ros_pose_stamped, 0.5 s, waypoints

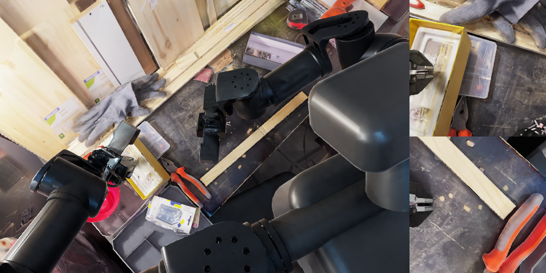R 281 106 17, -14 8 -99, 52 86 0, 6. L 309 347 69, 17 -30 -94, -87 -49 0, 6. Camera 63 232 956, 24 -12 -96, -44 -90 0
right_pose: {position: {x: 0.2813, y: 0.1056, z: 0.0175}, orientation: {x: -0.267, y: -0.960, z: -0.021, w: 0.080}}
right_gripper: {position: 0.0056}
left_pose: {position: {x: 0.3086, y: 0.3474, z: 0.0685}, orientation: {x: 0.851, y: -0.495, z: 0.150, w: 0.086}}
left_gripper: {position: 0.0056}

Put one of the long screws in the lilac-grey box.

right_pose: {position: {x: 0.3199, y: 0.0398, z: 0.0632}, orientation: {x: -0.495, y: -0.854, z: -0.079, w: 0.137}}
right_gripper: {position: 0.0000}
left_pose: {position: {x: 0.3086, y: 0.3472, z: 0.1092}, orientation: {x: 0.851, y: -0.495, z: 0.150, w: 0.086}}
left_gripper: {position: 0.0194}
